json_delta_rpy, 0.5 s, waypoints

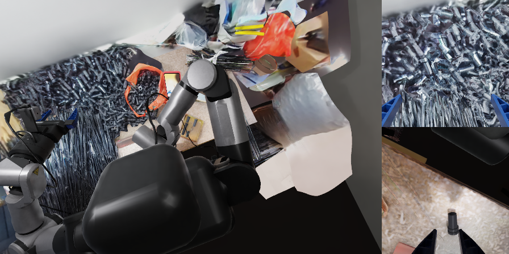R 181 -11 57, 0 0 -100, -46 89 0, 24. L 436 310 232, 77 -24 -59, -29 -96 0, 102. Camera 102 -119 875, 15 -5 -99, -35 -94 -1

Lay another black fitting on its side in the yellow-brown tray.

{"right": {"position": {"x": 0.6, "y": 9.6, "z": -6.4}, "rotation": {"roll": 0.0, "pitch": -0.1, "yaw": 4.1}, "grip": 0.25}}
